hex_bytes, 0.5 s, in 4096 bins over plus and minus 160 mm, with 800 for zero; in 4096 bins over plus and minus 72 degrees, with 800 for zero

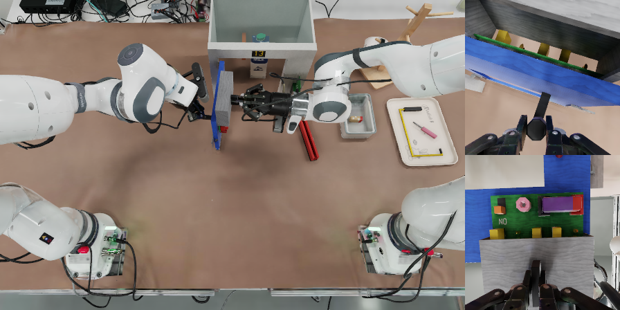R 4 769 481, -99 1 13, -13 1 -99, 10. L -116 832 470, 36 93 9, 24 0 -97, 23. Camera 1043, -1 94 35, 100 1 0

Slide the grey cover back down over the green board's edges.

8F17FE80680682B803FEF800800800800800800FFF
